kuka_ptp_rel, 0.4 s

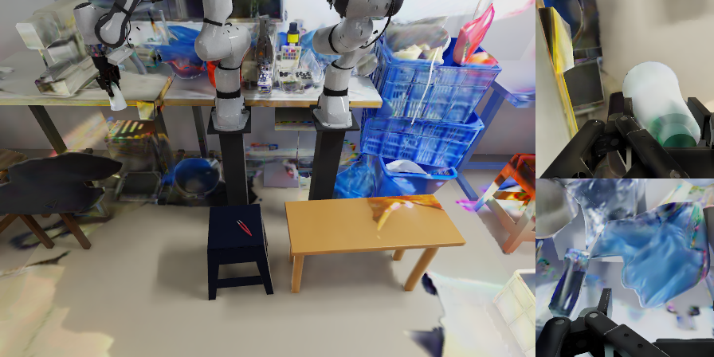R joints -5 -64 -5 -162 -2 126 -11, 343 -303 384, 47 0 -88, -1 100 0, 88. L joints 38 6 55 -135 -9 138 17, -31 756 144, 0 0 -100, -99 16 0, 54. Camera -1305 118 750, 74 -3 -67, -4 -100 0

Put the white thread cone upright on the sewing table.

L: PTP_REL {A1 -6.23, A2 -0.05, A3 -6.10, A4 3.45, A5 0.80, A6 -2.96, A7 -5.01}
L: GRIP(13.4)
